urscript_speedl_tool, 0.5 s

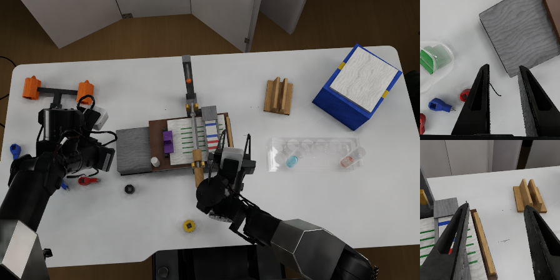R 62 732 237, 19 11 98, 98 -3 -19, 50. L -252 745 213, 15 90 42, 93 0 -36, 30. Camera 895, 0 95 30, 100 0 0

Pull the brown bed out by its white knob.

speedl(in_tool([0.006, 0.171, 0.227, -0.50, -0.34, -0.35]), a=5) # right
rq_move(118) # right
speedl(in_tool([-0.001, 0.170, 0.029, -0.25, 0.13, 0.46]), a=5) # left
rq_move(172) # left
